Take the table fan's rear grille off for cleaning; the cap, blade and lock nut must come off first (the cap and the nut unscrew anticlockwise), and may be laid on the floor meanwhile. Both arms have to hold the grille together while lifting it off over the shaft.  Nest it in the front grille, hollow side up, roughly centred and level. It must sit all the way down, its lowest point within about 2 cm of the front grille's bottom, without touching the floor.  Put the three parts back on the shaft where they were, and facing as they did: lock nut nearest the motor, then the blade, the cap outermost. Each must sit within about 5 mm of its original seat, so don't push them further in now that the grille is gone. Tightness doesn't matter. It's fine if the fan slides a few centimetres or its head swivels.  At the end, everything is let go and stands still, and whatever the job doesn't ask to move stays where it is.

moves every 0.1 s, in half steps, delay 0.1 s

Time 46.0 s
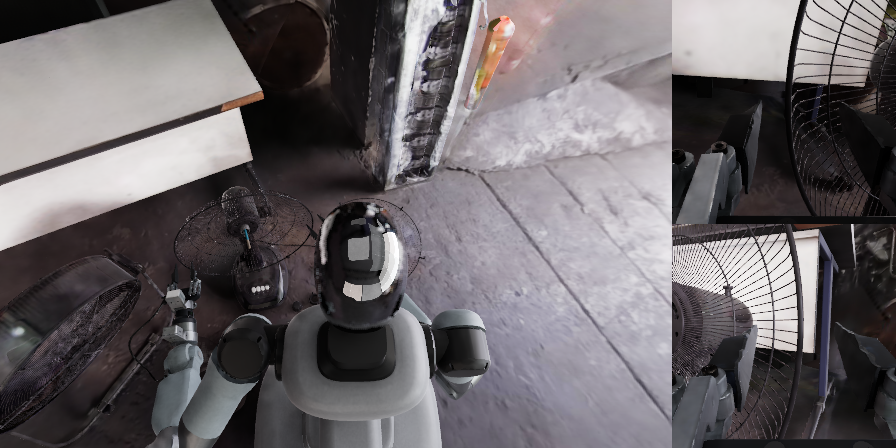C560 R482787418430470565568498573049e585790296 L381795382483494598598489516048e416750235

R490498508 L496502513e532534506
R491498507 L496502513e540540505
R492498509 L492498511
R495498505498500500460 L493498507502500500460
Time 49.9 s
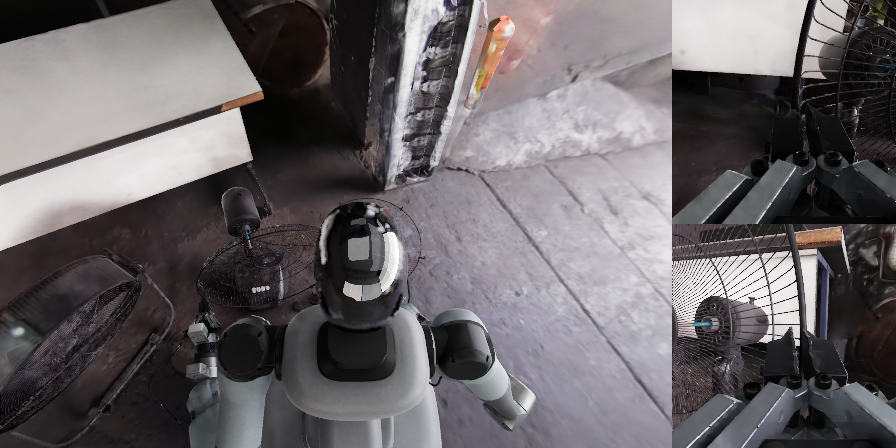C560 R504785390431470566569499572004e611775276 L404793356483493598598490516006e452745219

R550506503498504500497 L547502508
R563506509 L562504519502504498495
R575508511500504498497 L573506525e504506503
R551508509e501492480 L548502518e482498501
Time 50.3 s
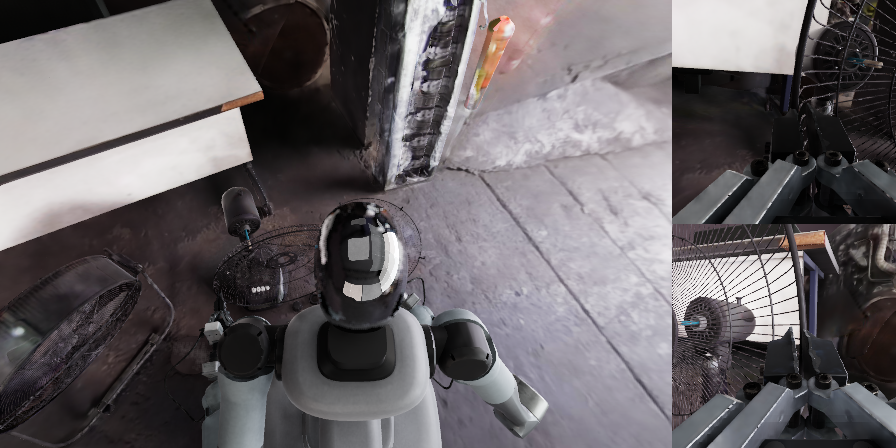C560 R518785391432470567571499571004e616771272 L417794359485493599598490515006e454744218

R549516513496504497497e493494472 L545504524496506497495
R560522517490508498497 L555508532492508499495
R573522521489508496497 L566510540490508498495
R550514515492506497497 L546504528494504497495e457498503
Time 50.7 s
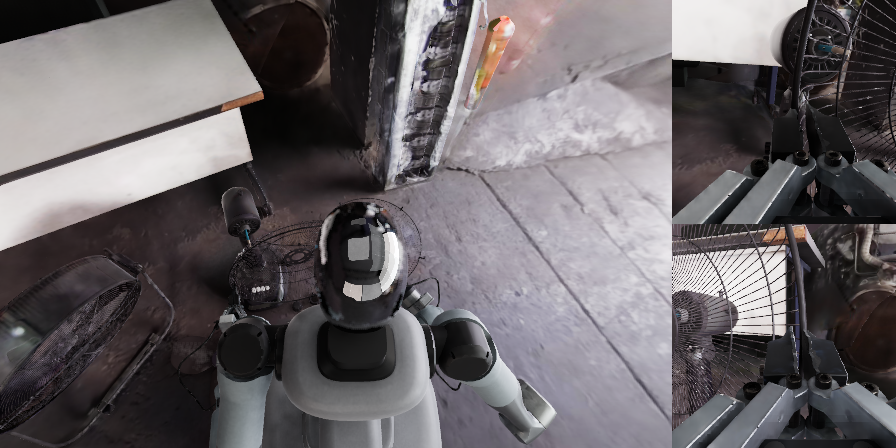C560 R527788393434474570573502569004e617768269 L426796364488498599599490511006e452745219

R544516516489506496497e491494472 L539506533490506496495e430492504
R553526519480508497497e490492464 L548514541482510497495
R567526522478512496497 L560514549479510494495
R544512516488508498497 L541502534489506496495e443502514
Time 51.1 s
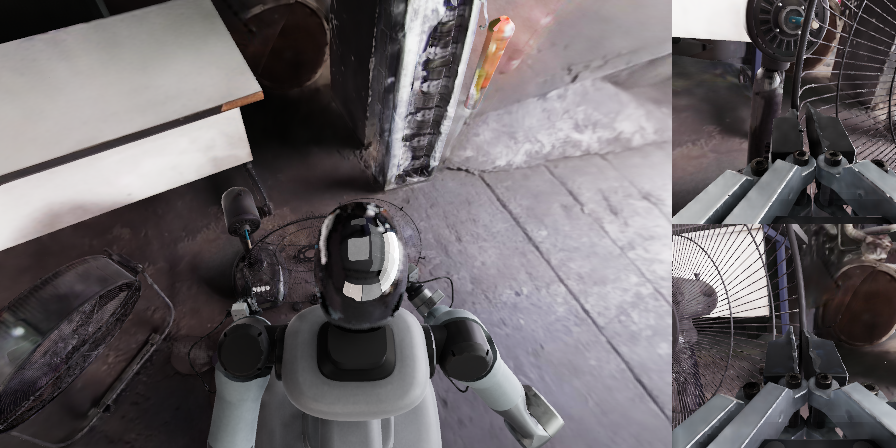C560 R537793396437484576576507565005e619765265 L435800371493509599599489508006e444745220

R540514517487506496497 L537504535489506496495e427504522
R547524522481508495497e508486487 L543518542480510497495
R558524526479510494497e510482488 L554518552479510494495
R540512517486506498497 L536506537489506496495
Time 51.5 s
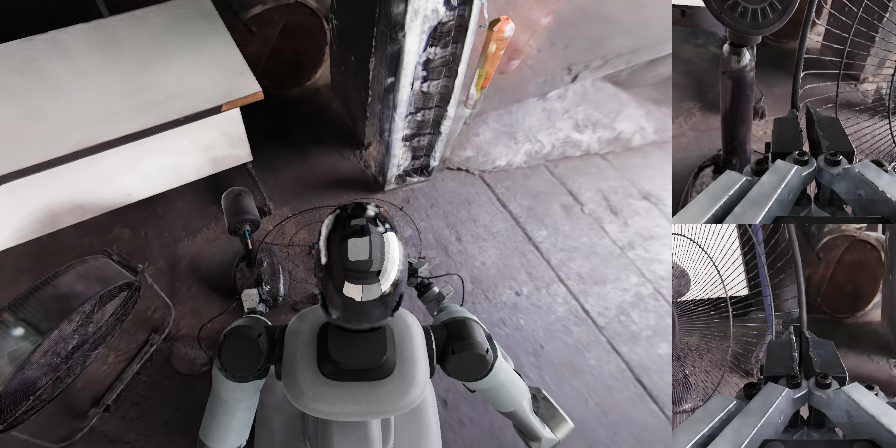C560 R546797400441495580579513559004e622761264 L443804379498522597599487504006e434748225

R535514518486506498497 L534510536489506496495e470530533
R540526525478506496497 L539524545480506497495e466542545
R549526531477508494497 L547522555478508496495
R535512522487506496497 L534510538489506496495
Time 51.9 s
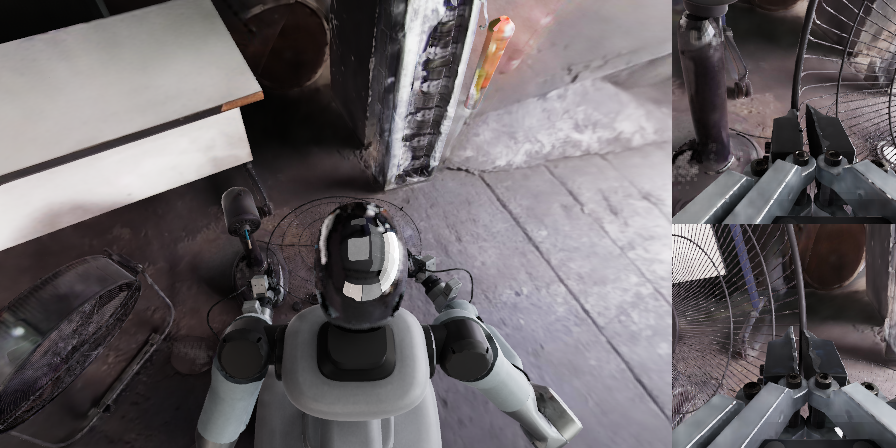C560 R554802404445508583582520553004e625758264 L450809388503535594599485502006e430756232

R530516524487504496497 L530512538487506496495
R537530531478504496497 L537528545478506496495
R544526540478506496497 L543524556478506496495
R530514528487504496497 L530514538488504498495
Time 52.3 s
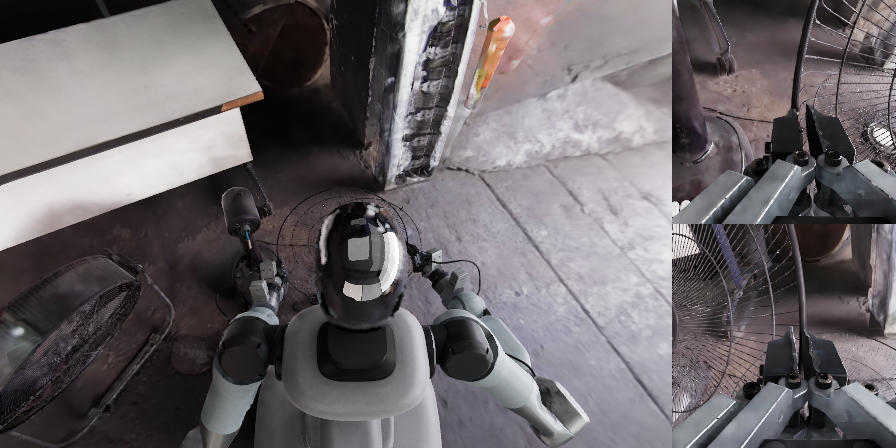C560 R561807409448521583585524547005e628756268 L457813396508548588599483500006e429766242

R528520527484504497497 L528520535486504498495
R533534534478504498497 L534538540478504498495
R541534544478506496497 L541536554476506496495e488554602
R525520529486504498497 L527524533486504498495e467524573
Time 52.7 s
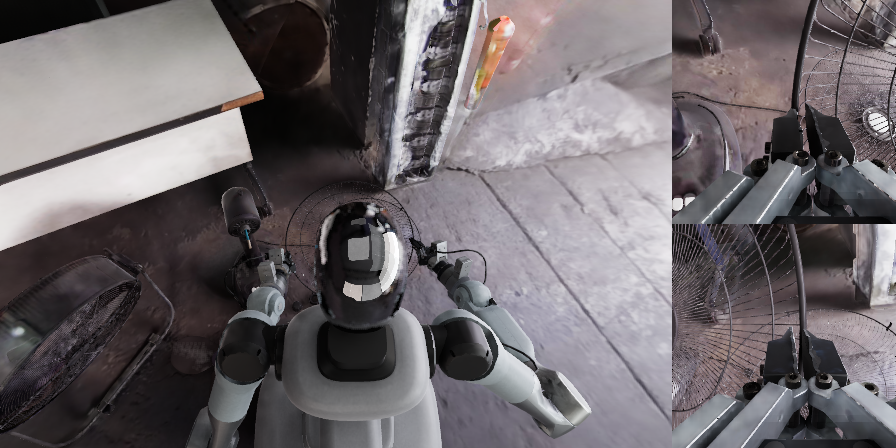C560 R568813416451533581587529541005e631756273 L463819404511559580598481500006e431777256

R521524528484502499497 L522524534486504500495
R528540535476502500497 L530542540476504500495
R535540545476504498497 L535540553474504497495e429508640
R531544544476504500497 L531544552473506501495e415488652
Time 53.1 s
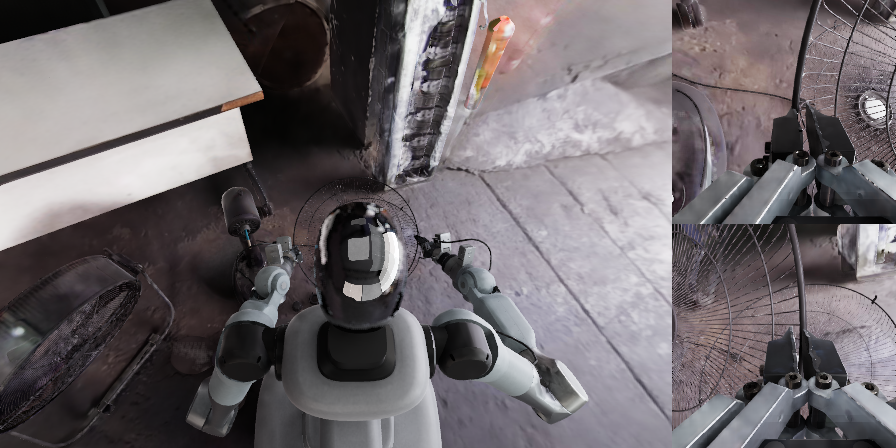C560 R575821423454547575588534533005e631759282 L469825414514571569598479501006e424782279

R527550541474504499497 L528550550473506503495
R525548541476504500497 L526548547475506502495
R521550540475504502497 L523550545473506501495e469470631
R522556538473504503497 L522554547471506503495e474460636
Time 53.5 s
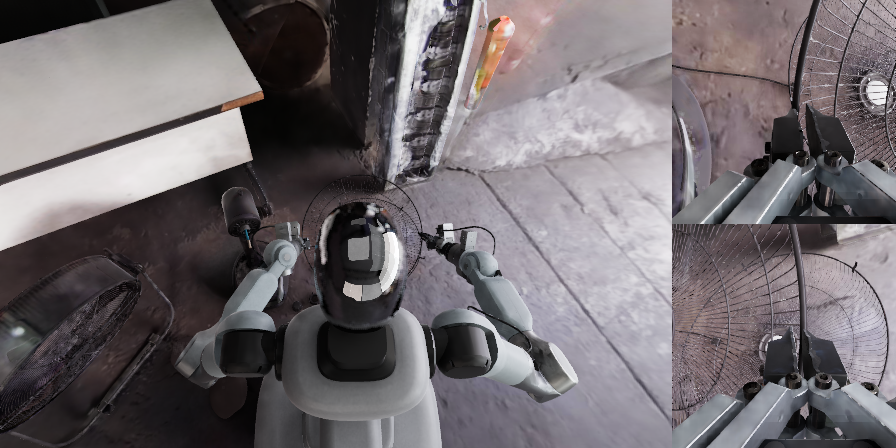C560 R580830429456559568589538525004e631762292 L474833422516581556598479502005e414779303

R518552538475504504497 L518552546475504504495
R515554533473506503497e499496577 L515558541475504504495
R513560529473506503497e500490581 L514564539471506503495e501444622
R514556527475504502497 L513562541473506503495e505432625
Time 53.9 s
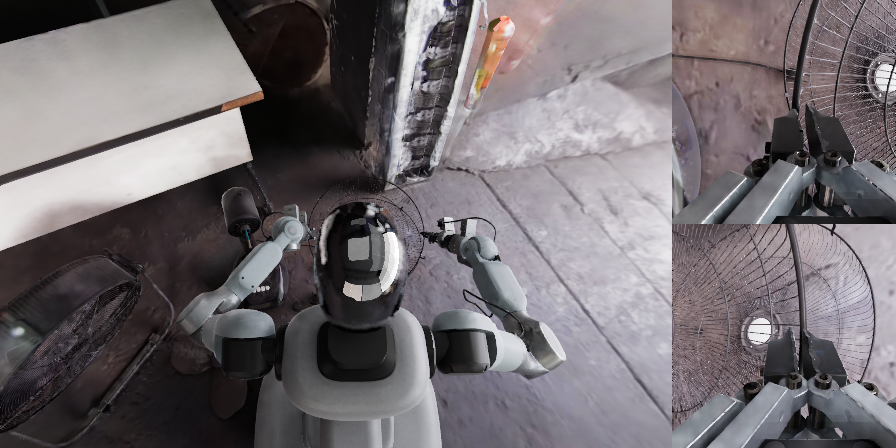C560 R585842436458571557589543514004e628764306 L479843431517590539598481502005e413772328

R508556524475504502497 L508564538475504502495
R504560521475504502497 L504570535475504502496
R505562519473506503497e498464593 L504572533473504503496e547410624
R500536514483504503497e505464566 L498544522483502503496e534428587
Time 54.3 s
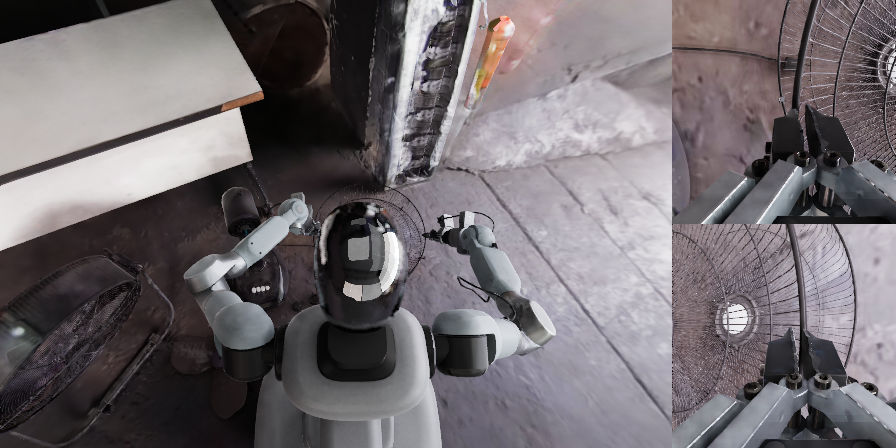C560 R588855439460580545590544502004e626763320 L482855439519596521598480502005e417759350

R499534516492500501497 L498544522491502503496
R500552514492500501497 L501566516491502503496
R500564514491502503497 L501574518489502502496
R495544515493502503497e473496548 L495552515493500503496
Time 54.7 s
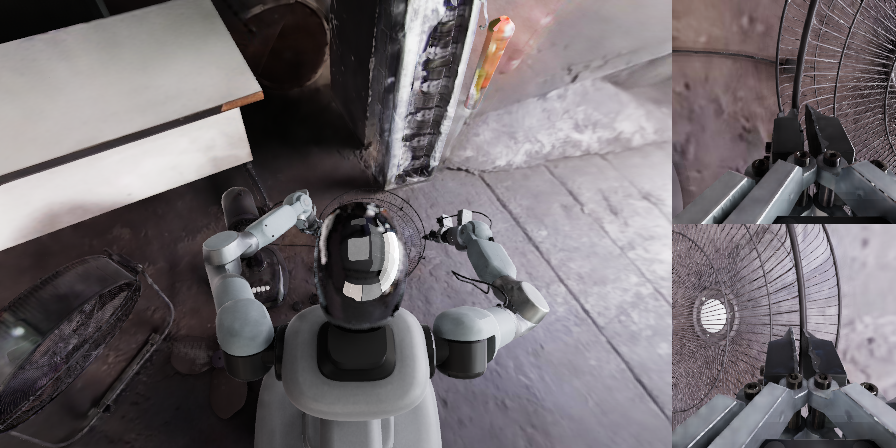C560 R591865442461583539590543498004e623760331 L485865443519597513598481501005e427751363

R491534515e478492543 L489542514
R494532511 L495544505
R493534505 L496544499
R493526505 L496536499e535502508
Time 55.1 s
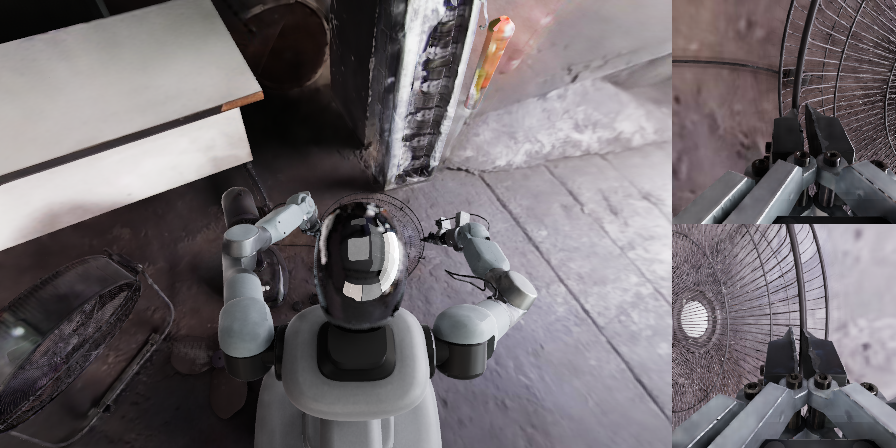C560 R591873443461584538590543496004e618760339 L485873445518598512598481501005e438750368

R492518509 L496528501e531500509
R492514509 L493520503
R490510508 L493518503
R493510507e488494520 L496520501
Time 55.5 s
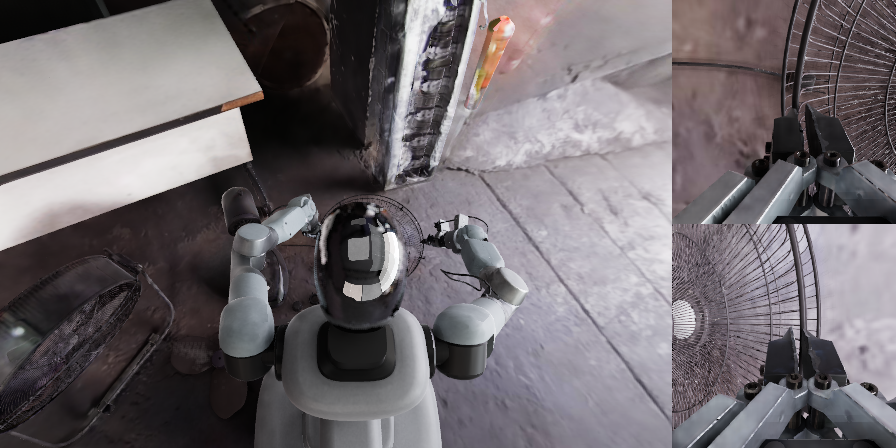C560 R592878444461584537590544496004e614761342 L485878446518598512598482501005e443751369

R493512505e488492522 L496520499
R493510507 L494520499
R491506505 L494514499
R491500505 L494508499
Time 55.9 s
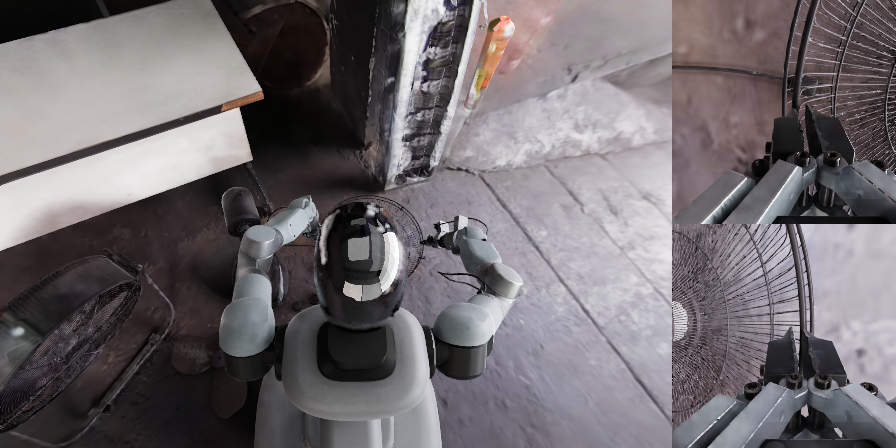C560 R592880444461584537590544496004e612761345 L486881446518598512598481501005e448752369

R491496507 L494504499
R491496507 L494504499
R491496507 L494504499
R491496505 L494504497
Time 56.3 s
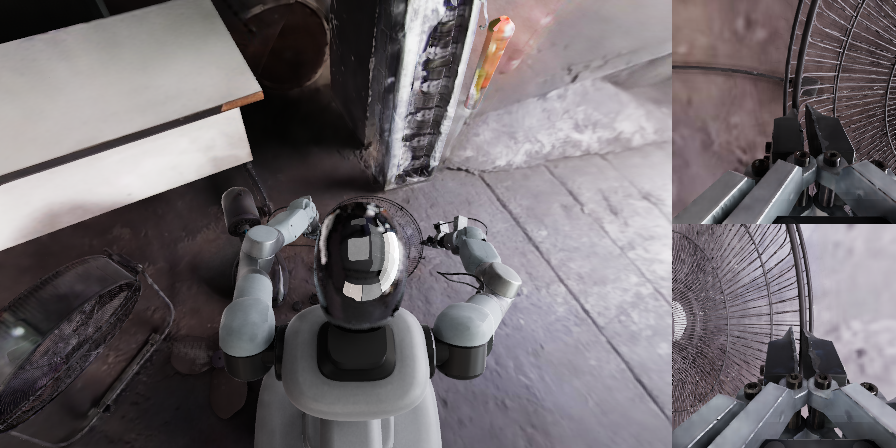C560 R592881444461584537590544496004e612761346 L486881446518598512598482501005e449753369

R491496505 L496502497
R493496503 L496502497
R493496503
R495496503
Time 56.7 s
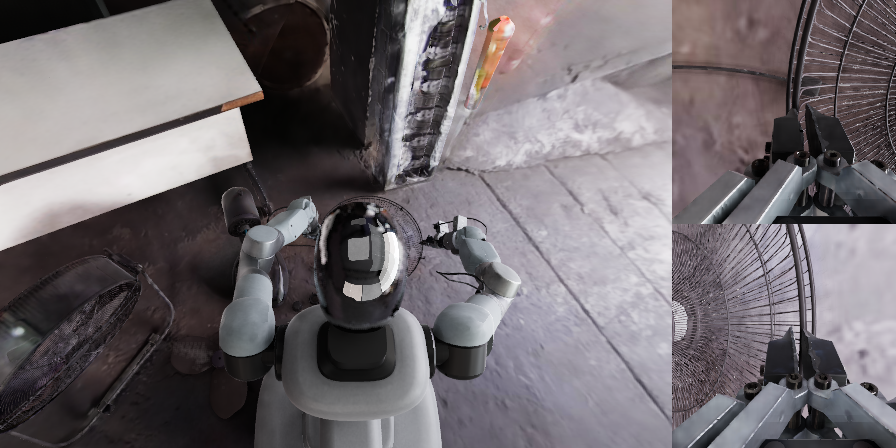C560 R591881444460584537590544496004e611761346 L485881446518598512598482501005e448753369

R498498502
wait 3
R500500500500500500525 L502502498500500500523
R500502500500500500525 L502502498500500500523
R502504498500500500521 L504500501500500498520
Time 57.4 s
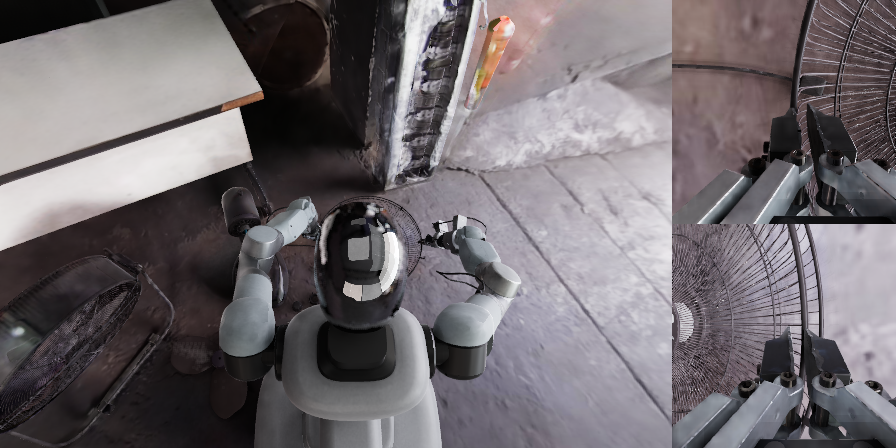C560 R590880445459583538589545497014e611761346 L485882446517598512598482501013e448753369

R509506497500500498507 L500500502500500498508
R511506496 L496500501
R509506495 L494500501
R507504495
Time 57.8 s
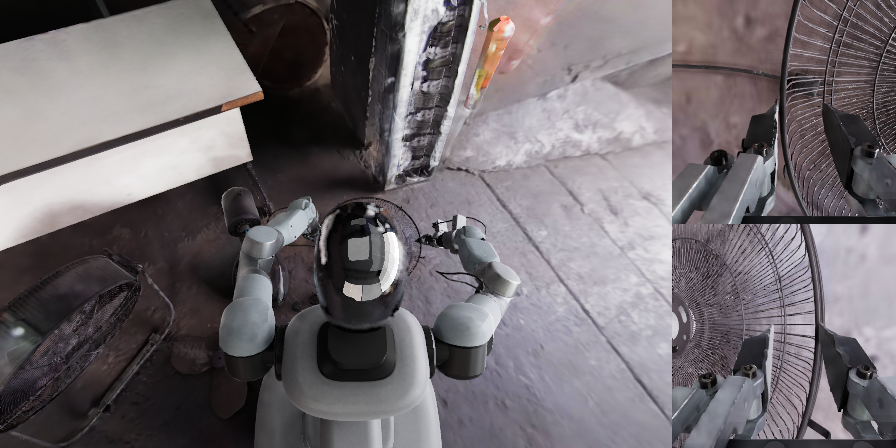C560 R590880445459583538589545497028e611761346 L486882446518598512598481501027e448753369

R507504497
R505502497
hold
hold
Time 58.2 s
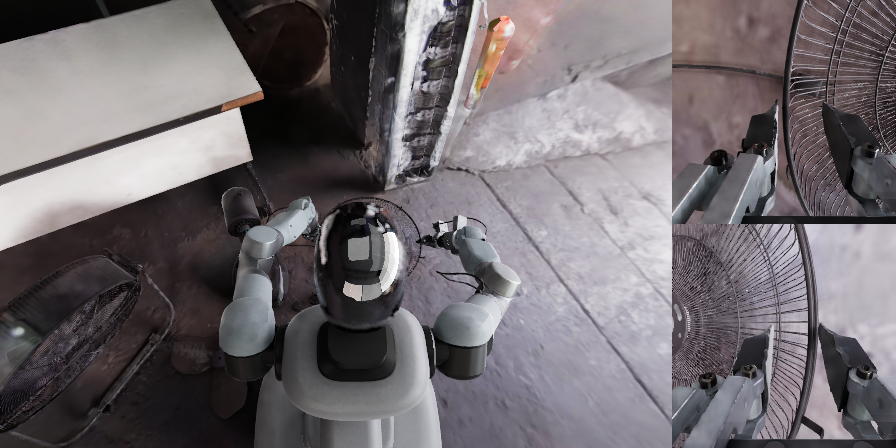C560 R591880445460583538589545497028e612761346 L485882446518598512598481501027e448753369

hold
hold
R514470488 L494466497
R529440475 L487430494
R524440478 L499428473498490500530
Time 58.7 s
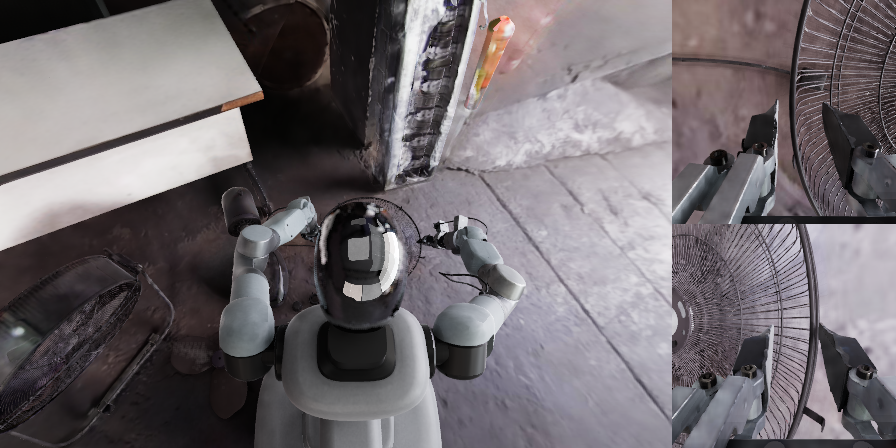C560 R593877443460584538590544496028e615760343 L482878445517598511598483502027e443751368

R498456489 L520448445496482499530
R483474495 L529474438494486497524
R496474489e528474493 L520484443496480497509e458488487
R505470483e535466488 L509490439494468501500e460494483
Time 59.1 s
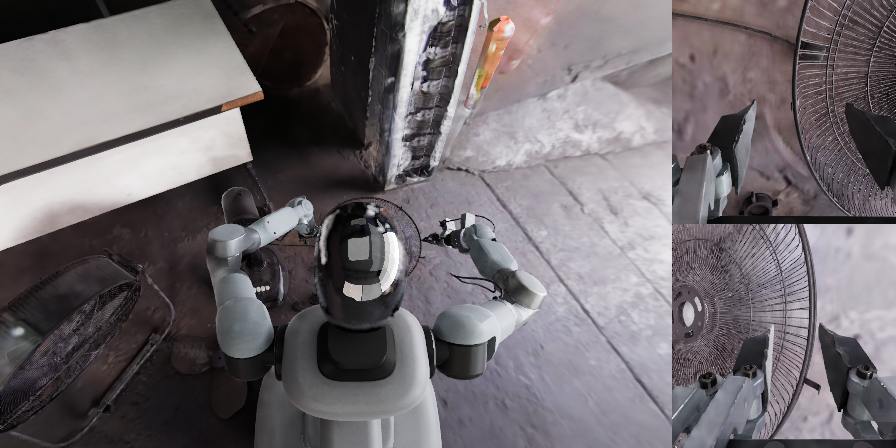C560 R594869441459583538589545496028e625755336 L482869437515598512597484515056e426746366

R508468479 L505496426491466503500
R503468480 L511498427492464501500
R503472474 L509502426492464501500
R505472472 L508504428494464501500
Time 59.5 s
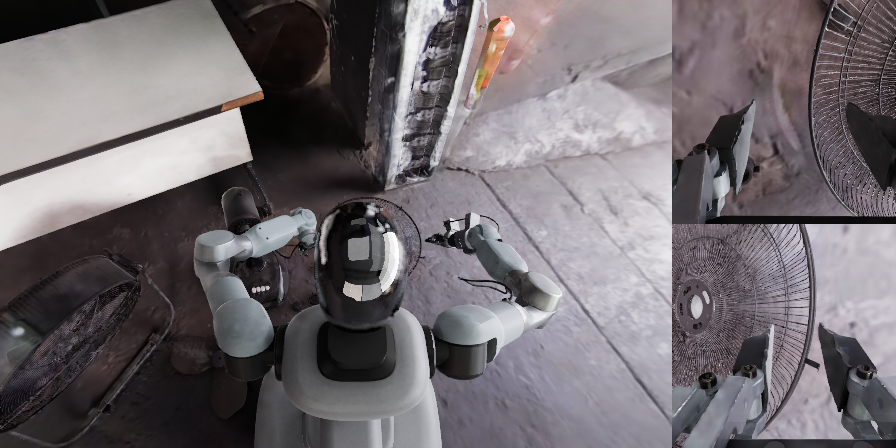C560 R597862436460583538589545497028e632748332 L481869422509599510589488544057e419748360

R505472470e531462483 L508508428494464501500e479542456
R503474470e531458485 L508510428492464501500e486550451
R507476469 L508514430492462501500
R505476470 L505516434491462503500
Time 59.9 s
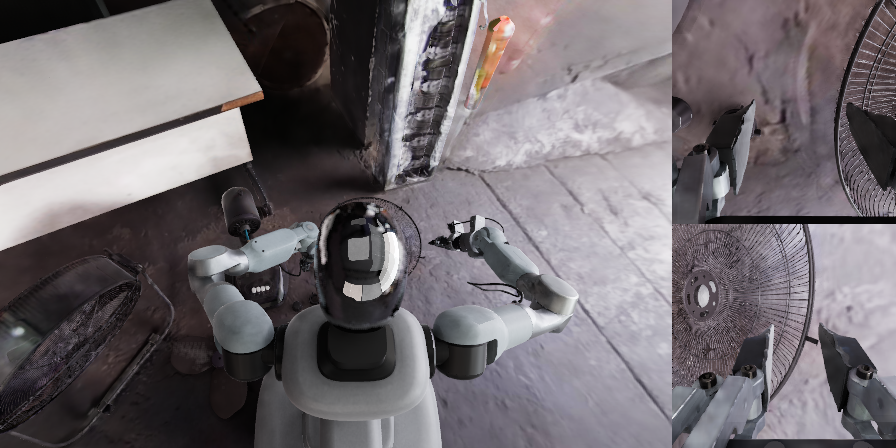C560 R598858431460583538589545496028e637743328 L481871410505600508576491565057e415754353

R507478469 L505524434491464503500
R507478469 L503528438494464501500e502548452
R507478469 L502536440492464501500e508556444
R505480472e519464487 L504542442492464501500
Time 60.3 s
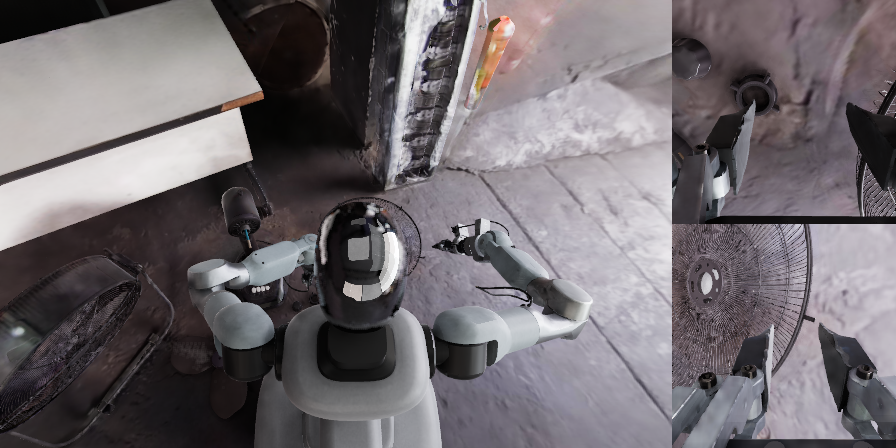C560 R600853425460583538589545497028e641738323 L481876398501600504556496583057e415761346

R503488480e513470496 L504528468496476501500
R502492486 L501528482498490502500
R500492490 L501532492
R502492490 L500536486498496500500e517528474
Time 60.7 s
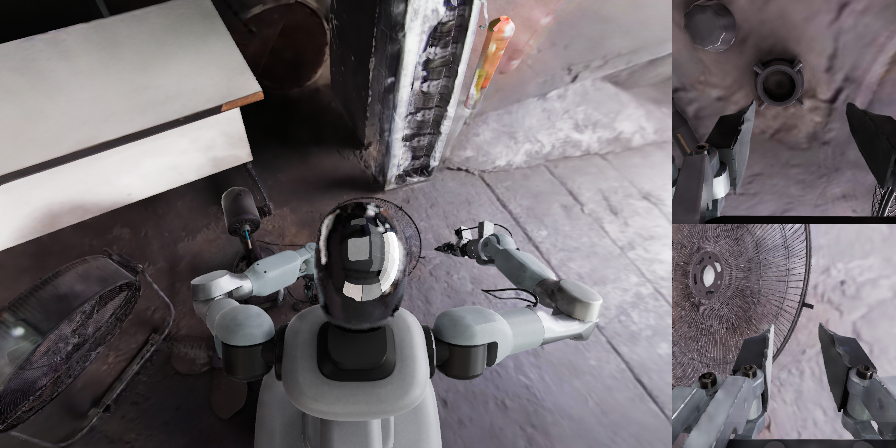C560 R601851422460583538589545497028e644733321 L481882392500600501544499590057e417767341

R502494490 L498530487e515526474
R501498492 L500524490
R501498494 L501516496
R501498494e503486507 L501516496
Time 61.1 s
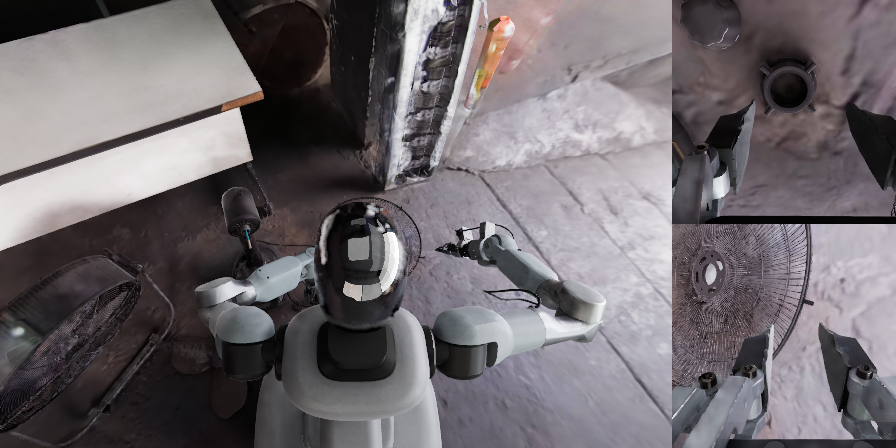C560 R602850420460583538589545497028e645732320 L481887390500600501543499590057e419771338

R501498494e503484507 L501516494500498500500
R501498494 L501516494
R501496496 L499516494
R498496498 L501510496
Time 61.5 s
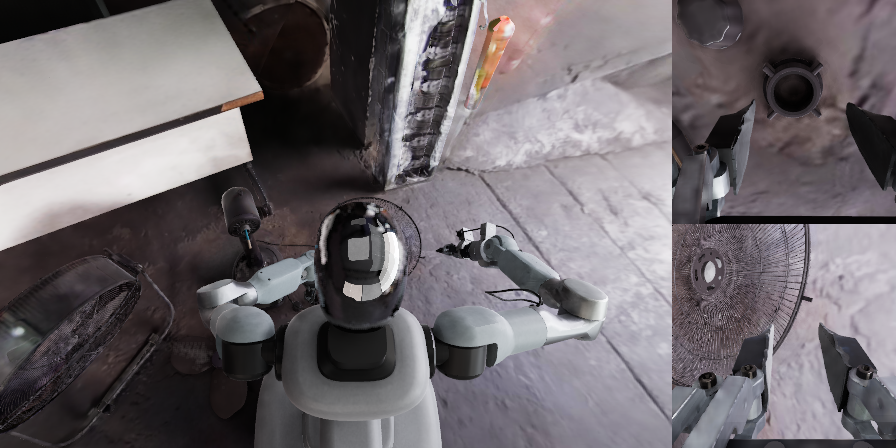C560 R602849419460583538589545497028e645730321 L481890389500600501543499590057e420772337

L500504498
hold
hold
hold
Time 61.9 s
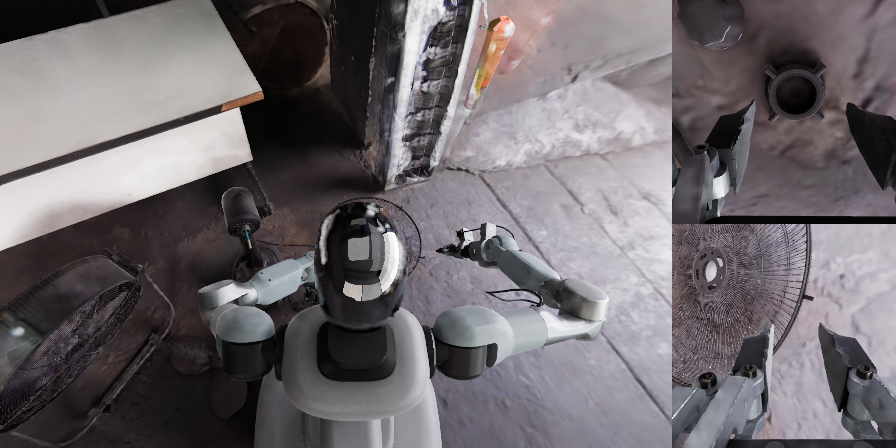C560 R602849419460583538589545497028e645729320 L481891388500600501542499591057e421772337

L502512498498498500500
L502522498
L500524498
L498522498
L500518498
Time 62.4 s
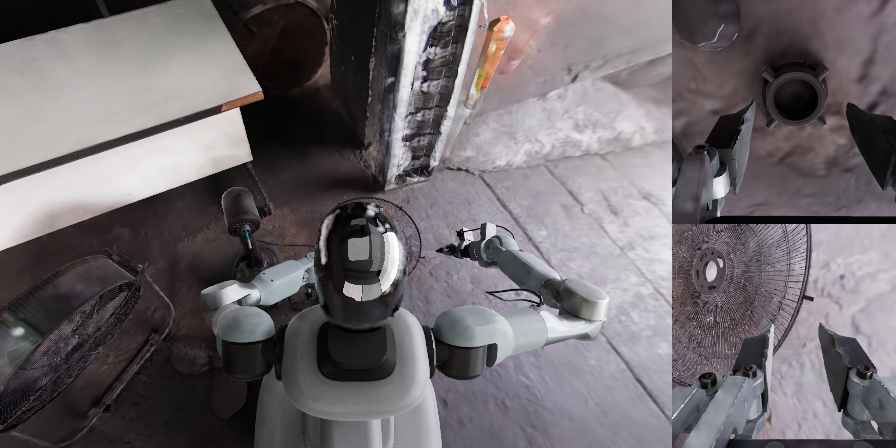C560 R602849419460583538589545497028e645729321 L481895389500600500542500591057e423773337

L501516496
L499516496
L501516496
L501510496500498502460e512510492
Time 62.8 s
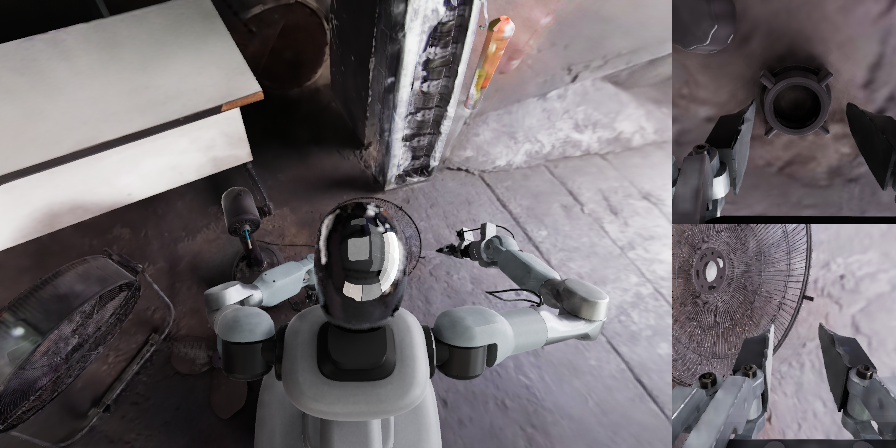C560 R602849419460583538589545497028e645729321 L481898388500600500542500591057e425774336

L500506498500498502460
L500502498498498500460
L498502498498500500460
L498502498500500500460
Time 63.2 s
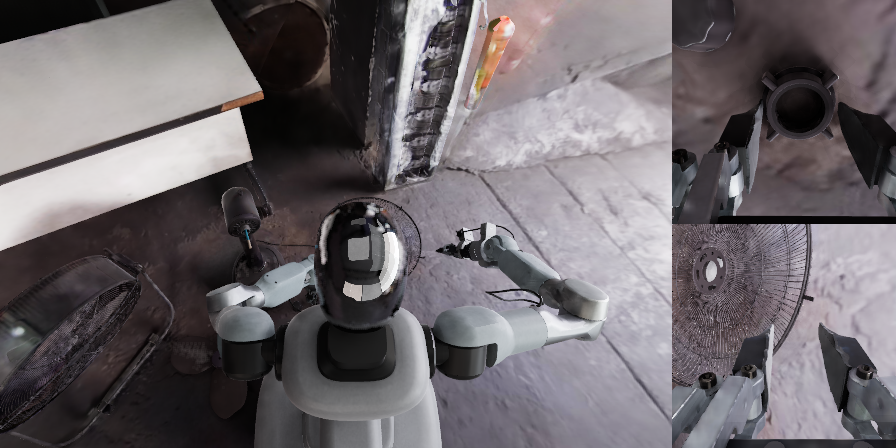C560 R602849419460583538589545497028e645729321 L482898388500600500541500591047e426775336

L498502498500498500460
hold
L499502496
L499502496
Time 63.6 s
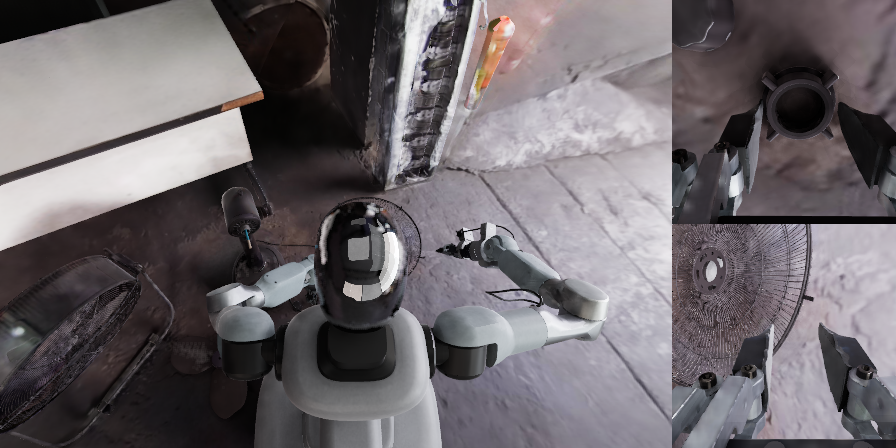C560 R602849419460583538589545497028e645729321 L482898389500600500541500591047e425775335

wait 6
L498472498
L498442498
L500406502508502501490
L501388504515504505490
L494390497525506508490e443480468
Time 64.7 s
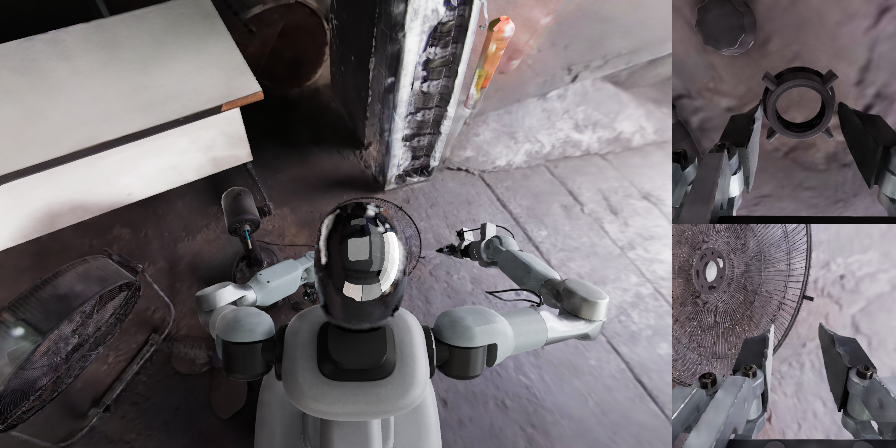C560 R602849419460583538589545497028e645729321 L478884388496600504540498592047e417771333

L491398494532508512490e449488455
L483406481532506512490
L480408484534506512490
L473412483534506512490e458488450
